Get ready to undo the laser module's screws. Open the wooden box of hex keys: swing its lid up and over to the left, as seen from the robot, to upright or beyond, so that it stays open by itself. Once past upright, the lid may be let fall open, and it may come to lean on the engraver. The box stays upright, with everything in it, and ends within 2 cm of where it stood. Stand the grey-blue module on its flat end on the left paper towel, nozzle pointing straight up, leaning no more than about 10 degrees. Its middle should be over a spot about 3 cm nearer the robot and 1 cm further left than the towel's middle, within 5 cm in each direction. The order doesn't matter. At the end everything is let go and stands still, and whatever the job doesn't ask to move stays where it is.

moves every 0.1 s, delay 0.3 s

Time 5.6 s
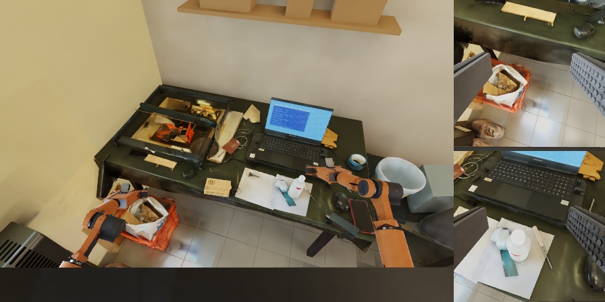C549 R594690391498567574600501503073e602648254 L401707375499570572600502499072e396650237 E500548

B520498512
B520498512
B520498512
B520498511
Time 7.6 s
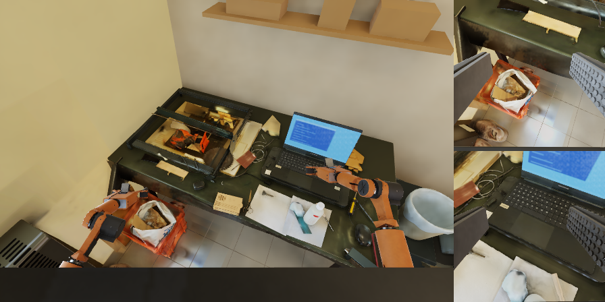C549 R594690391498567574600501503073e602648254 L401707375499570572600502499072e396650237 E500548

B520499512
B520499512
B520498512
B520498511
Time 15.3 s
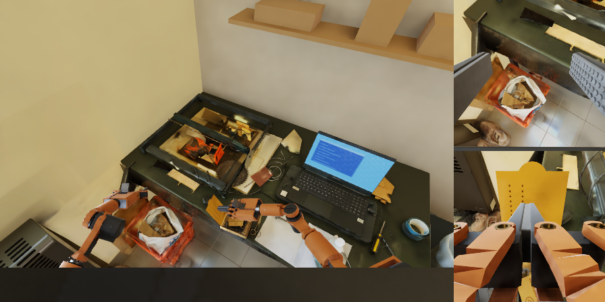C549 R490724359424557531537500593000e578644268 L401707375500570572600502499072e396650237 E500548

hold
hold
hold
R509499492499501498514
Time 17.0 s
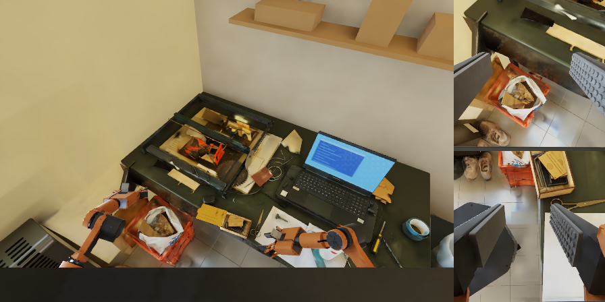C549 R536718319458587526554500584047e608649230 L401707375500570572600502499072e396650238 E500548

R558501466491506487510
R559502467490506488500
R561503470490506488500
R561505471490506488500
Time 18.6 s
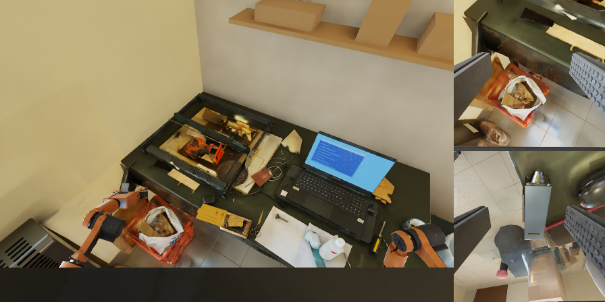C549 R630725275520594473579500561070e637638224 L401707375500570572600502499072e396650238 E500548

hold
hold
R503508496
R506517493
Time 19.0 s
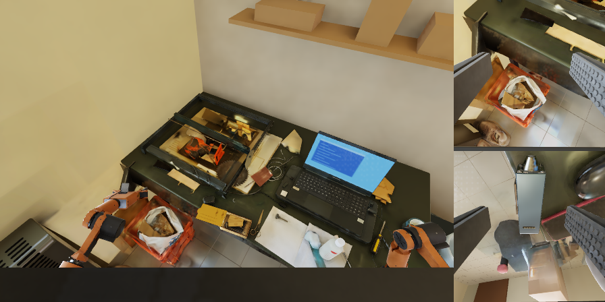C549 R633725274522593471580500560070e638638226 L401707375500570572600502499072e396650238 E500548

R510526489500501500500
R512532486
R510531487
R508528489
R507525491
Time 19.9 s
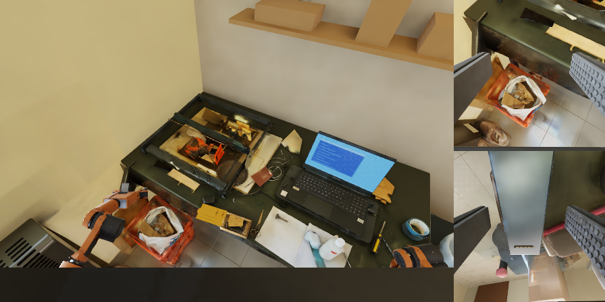C549 R641746266522593470580500559070e636638221 L401707375500570572600502499072e396650238 E500548

R500502499501500500460
R500500500500500500460
R500500500500501500460
R500500500500501500460
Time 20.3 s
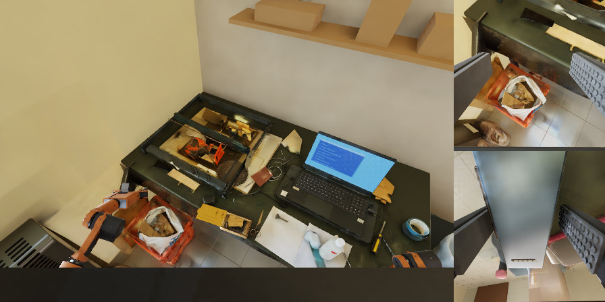C549 R642750264522593471580500559053e635639221 L401707375500570572600502499072e396650238 E500548

R500500500500500500460
hold
hold
hold
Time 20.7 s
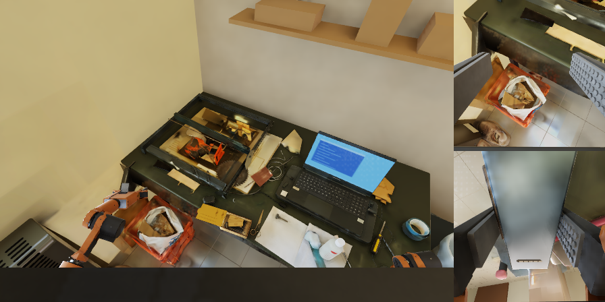C549 R642750264522593471581499559046e636638220 L401707375500570572600502499072e396650238 E500548

hold
R499489500501501501490
R498478501503501502490
R493464502506502505490
R489452503509503507490
R470460508514505509490
R453470513517506511490
R444480516519506512490
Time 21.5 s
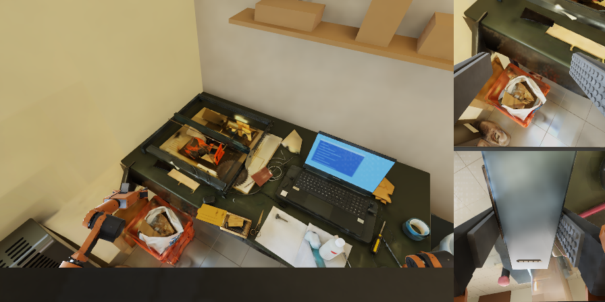C549 R639741266517595476582500558046e639635215 L401707375500570572600502499072e396650238 E500548

R439487517520507512490
R438490519520507512490
R438490518520507511490
R441490524521507510490
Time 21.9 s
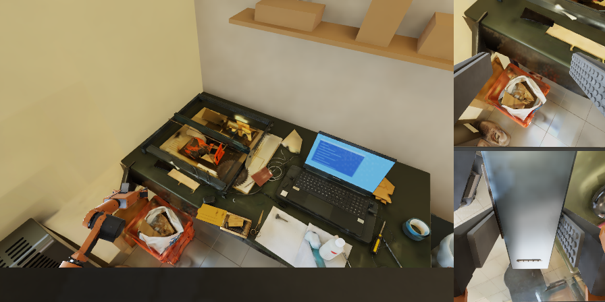C549 R620727272500600503587499549046e640628198 L401707375500570572600502499072e396650238 E500548

R441490529522507510490
R446492535522507510490
R448493541523508510490
R455496547523507508490
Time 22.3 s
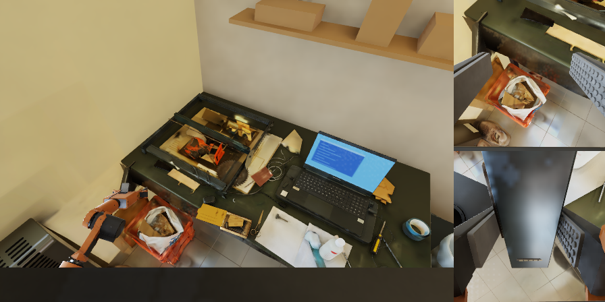C549 R594722283486593535592499539046e628626183 L401707375500570572600502499072e396650238 E500548

R460496554522507507490
R467498558521507507490
R472499561521506506490
R476501557520506505490
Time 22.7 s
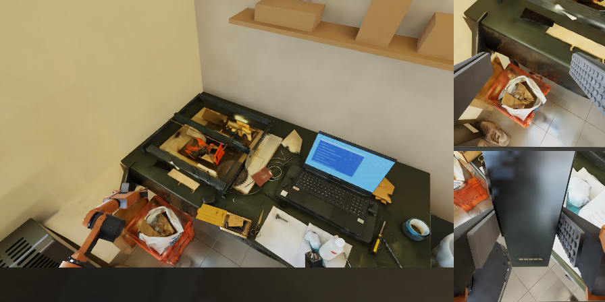C549 R574721301481573565596499529046e613630180 L401707375500570572600502499072e396650238 E500548

R477500554519506504490
R482507541513504502490
R486513532509502502490
R491521520505501501490
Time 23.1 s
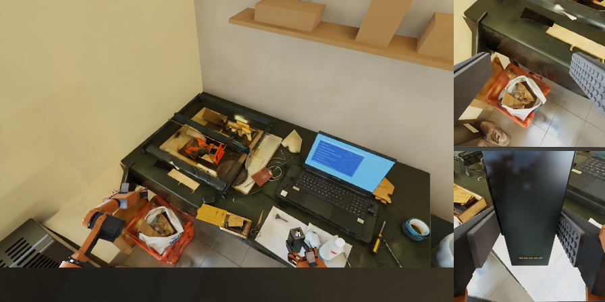C549 R563722326483549586598500519046e604640193 L401707375500570572600502499072e396650238 E500548

R495526512
R497522506
R498515505
R499507503
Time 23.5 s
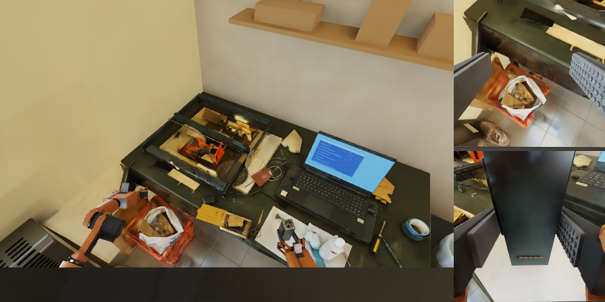C549 R558730337486539591599500516046e598647208 L401707375500570572600502499072e396650238 E500548

R499501502
hold
hold
hold
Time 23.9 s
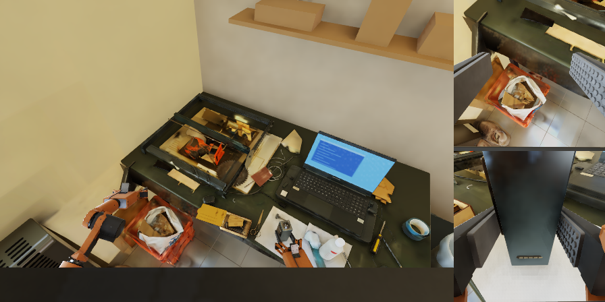C549 R558735338486539591599500516046e596649214 L401707375500570572600502499072e396650238 E500548

R500501500
R500503500
R499504501
R499503501
R500502500
R500502500
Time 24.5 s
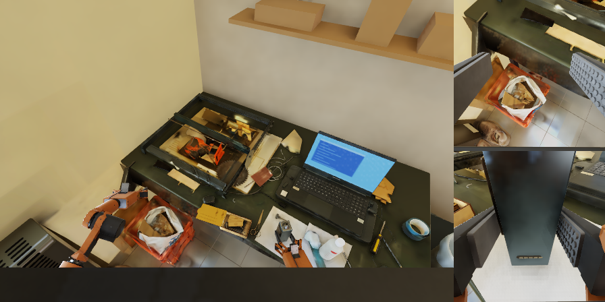C549 R558736338486538591599500516046e596649215 L401707375500570572600502499072e396650238 E500548

R500503501
R500504501
R500504500
R499502500
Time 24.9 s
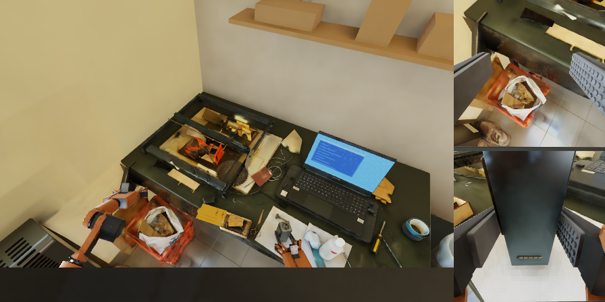C549 R558737338486538591599500516046e596649216 L401707375500570572600502499072e396650238 E500548

R499502501
R499503501
R500504500
R500504500
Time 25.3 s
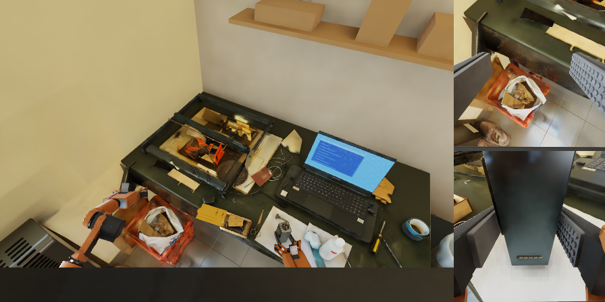C549 R558739338486538591599500516046e595649217 L401707375500570572600502499072e396650238 E500548

R499502501
R499502501
R500503500
R500504500
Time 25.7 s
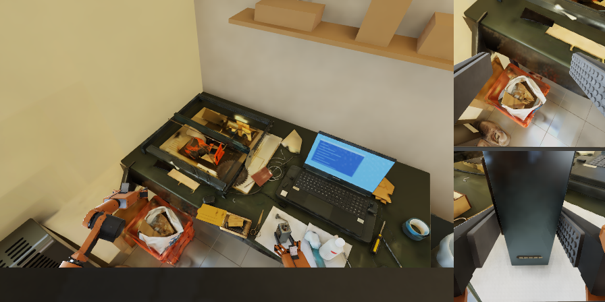C549 R558741338486538591599500515046e595650219 L401707375500570572600502499072e396650238 E500548

R500505500
R499503500
R500500500
R500500500
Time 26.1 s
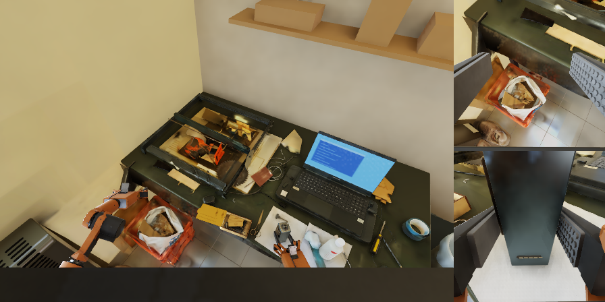C549 R557741339486537592599500516046e594650220 L401707375500570572600502499072e396650238 E500548

hold
hold
R500500500500500500527
R500500500500500500527
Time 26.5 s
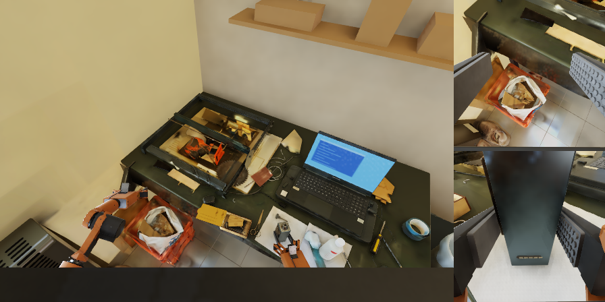C549 R557741340486537592599500515046e594650221 L401707375500570572600502499072e396650238 E500548

R500500500500500500525
R500500500500500500508
hold
hold
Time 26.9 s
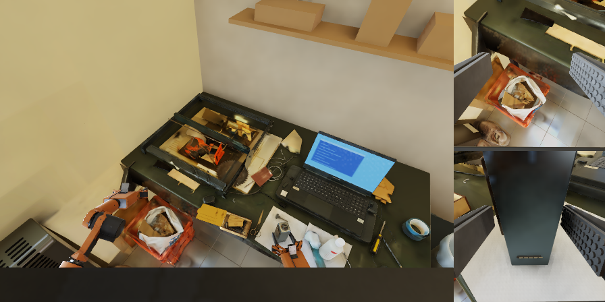C549 R557741340486537592599500515068e594650220 L401707375500570572600502499072e396650238 E500548

hold
R502495491
R503490481
R505482471
R507476465
R505474469
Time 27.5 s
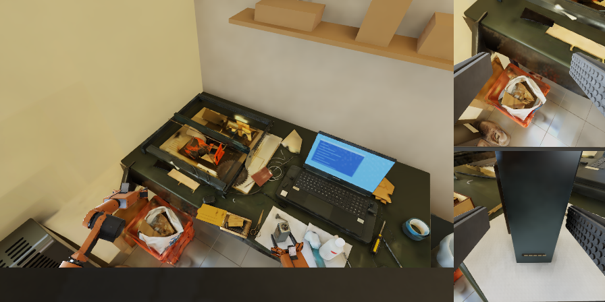C549 R556739337485537592599500516071e595649217 L401707375500570572600502499072e396650238 E500548

R504475473
R504482481
R503487489
R502496493
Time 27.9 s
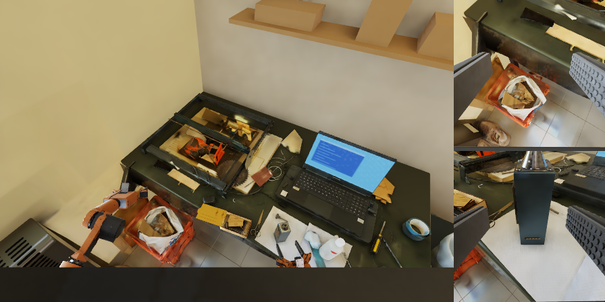C549 R558729324485537592599500516071e599644201 L401707375500570572600502499072e396650238 E500548

R500499498
hold
hold
hold
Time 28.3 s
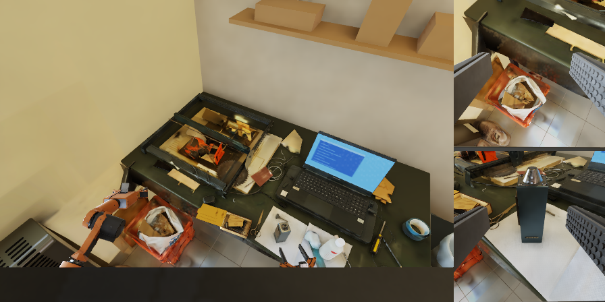C549 R559725320485537592599500516071e601641194 L401707375500570572600502499072e396650238 E500548

hold
hold
hold
hold
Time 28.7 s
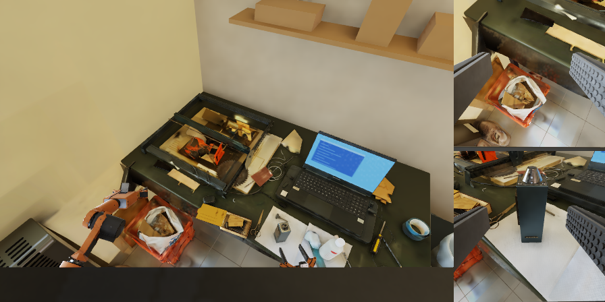C549 R559725320485537592599500516071e601641194 L401707375500570572600502499072e396650238 E500548

hold
hold
hold
hold
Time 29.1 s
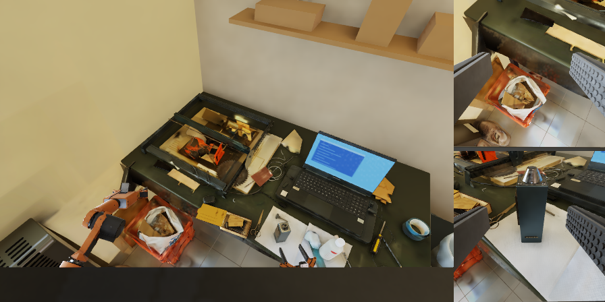C549 R559725320485537592599500516071e601641194 L401707375500570572600502499072e396650238 E500548

hold
hold
hold
hold
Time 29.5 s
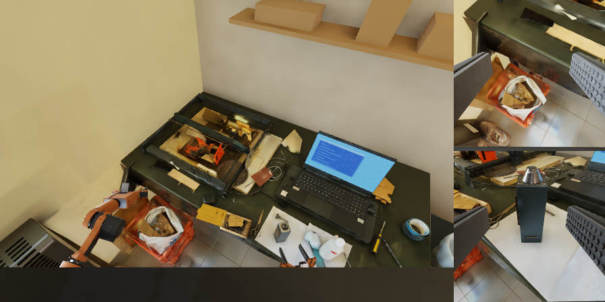C549 R559725320485537592599500516071e601641194 L401707375500570572600502499072e396650238 E500548

done
